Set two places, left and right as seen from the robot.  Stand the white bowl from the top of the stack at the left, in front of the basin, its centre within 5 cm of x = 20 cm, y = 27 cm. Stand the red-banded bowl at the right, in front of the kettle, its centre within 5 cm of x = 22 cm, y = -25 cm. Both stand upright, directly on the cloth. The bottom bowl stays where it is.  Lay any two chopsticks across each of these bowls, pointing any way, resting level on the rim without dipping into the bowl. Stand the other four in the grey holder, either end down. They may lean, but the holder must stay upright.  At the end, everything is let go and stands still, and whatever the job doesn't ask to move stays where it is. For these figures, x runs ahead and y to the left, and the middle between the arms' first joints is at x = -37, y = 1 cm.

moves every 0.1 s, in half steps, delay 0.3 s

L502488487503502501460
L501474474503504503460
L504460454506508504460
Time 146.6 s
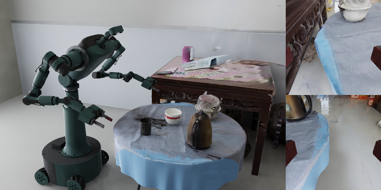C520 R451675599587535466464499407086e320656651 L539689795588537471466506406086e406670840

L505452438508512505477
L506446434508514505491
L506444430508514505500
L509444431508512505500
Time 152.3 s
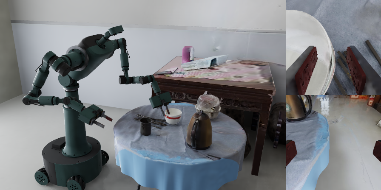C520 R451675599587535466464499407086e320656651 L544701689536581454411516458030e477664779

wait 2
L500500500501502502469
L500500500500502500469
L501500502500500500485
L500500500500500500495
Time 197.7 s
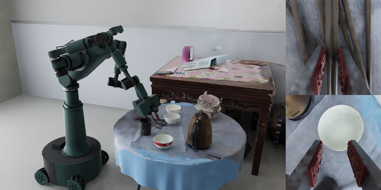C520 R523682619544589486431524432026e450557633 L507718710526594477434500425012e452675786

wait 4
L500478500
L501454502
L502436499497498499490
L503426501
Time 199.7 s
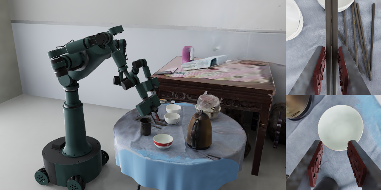C520 R523682619544589486431524432026e450557633 L525683722530593478440501420012e465667777

L517514506e507502508
L560548529503500501490e525510533
L605580562e545514558
L632584588499496498490e552512573
L625568593497490499490e548508568
L586538567497492499490e533502543
L534512528e513500519
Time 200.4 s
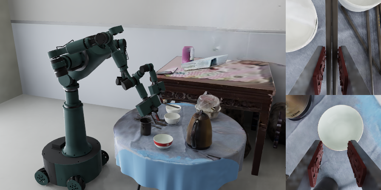C520 R523682619544589486431524432026e450557633 L541696732530593479439501420012e471669784

L506502504
hold
hold
hold
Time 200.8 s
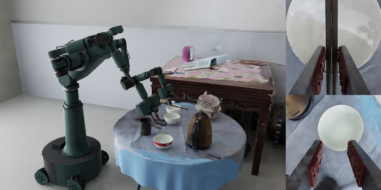C520 R523682619544589486431524432026e450557633 L555704743531593479443501418012e477670793

L500502500
L499504498
L501506496
L501508497
L499506498
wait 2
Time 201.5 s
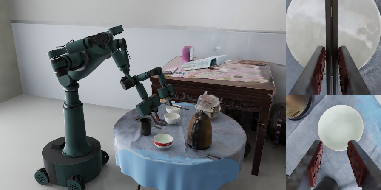C520 R523682619544589486431524432026e450557633 L556704742531593479443501418012e477670793

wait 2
L500500500500500500539
L500500500499500498539
L500500500499500498527
L500502500500500500509
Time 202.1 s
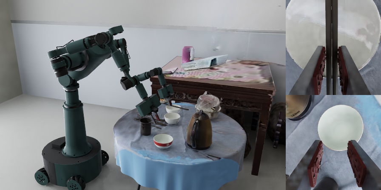C520 R523682619544589486431524432026e450557633 L556705742531592479443501418018e477670793

hold
hold
hold
L499480504
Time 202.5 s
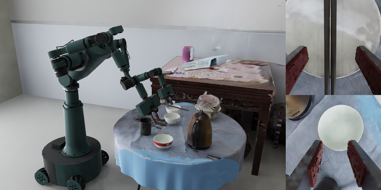C520 R523682619544589486431524432026e450557633 L555705742531592478442501418050e476670793

L497458510
L494450517
L490448525
L495470515
L501494502
hold
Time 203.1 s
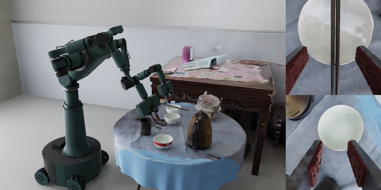C520 R523682619544589486431524432026e450557633 L554697745532592479443501418050e478669792

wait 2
R502502506e501502502
R507506519500496500500e504508511
R514516538501492502500e508516523
R517524560503490503500e513526536
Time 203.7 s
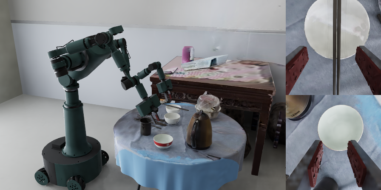C520 R523682619544589486430524433026e450557634 L554694746532592478443500418050e478669792

R517532575502484506500e515532546
R513538589503484508500e513538555
R507544602500482511500e512544562
R498546611498482511500e508546567
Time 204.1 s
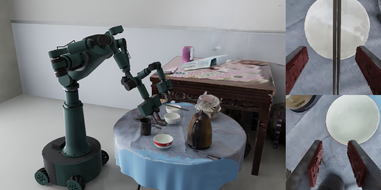C520 R526686629543590490434523429026e452561639 L554694746532592478443500418050e478669792

R489546617497480514500e503546571
R482544619495482515500e496548572
R476540615491482512500e490544572
R471532613489484510500e485542571
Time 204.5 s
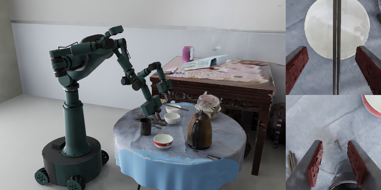C520 R527695651536593495441519421026e454571653 L554694746532592478443500418050e478669792

R469524609488486507500e480538569
R474516597489488504500e478532561
R475510588490490502500e477528553
R479504576491492499500e478522546
